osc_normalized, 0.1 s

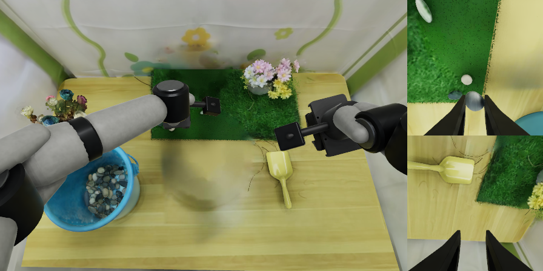R 391 -191 241, 15 0 -99, 96 25 14, 26. L 478 118 98, 0 6 -100, -100 -7 -1, 19. Camera 219 35 731, 33 2 -95, 1 -100 -2

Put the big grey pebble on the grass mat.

[0.000, 0.000, 0.000, 0.000, 0.000, 0.000, 0.42, 0.012, -0.022, -0.065, 0.000, 0.007, -0.003, 0.70]
